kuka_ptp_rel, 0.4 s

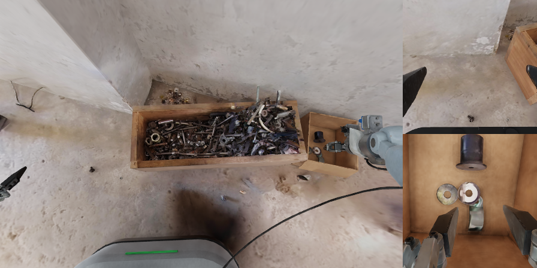R joints -14 24 -71 44 88 -30 -18, 354 -709 105, 14 -12 -98, -12 -99 10, 51. L joints 116 -75 -72 -137 -20 32 38, 308 324 398, 80 -22 -56, -27 -96 0, 101. Camera 227 -158 868, 27 -1 -96, -5 -100 0

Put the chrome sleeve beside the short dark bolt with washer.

R: PTP_REL {A1 8.10, A2 -11.77, A3 1.93, A4 15.53, A5 -3.42, A6 -8.13, A7 3.67}
R: GRIP(51.5)
